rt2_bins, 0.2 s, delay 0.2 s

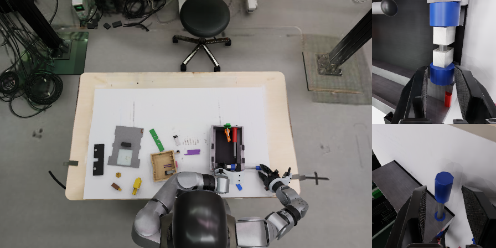R 217 -287 25, 68 35 -64, -69 3 -72, 34. L 224 -122 29, 48 -15 -86, -87 3 -49, 25. Camera 65 38 1115, 31 -1 -95, -1 -100 1

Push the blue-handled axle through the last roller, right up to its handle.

0 129 128 130 127 123 128 150 128 128 128 128 128 128 254
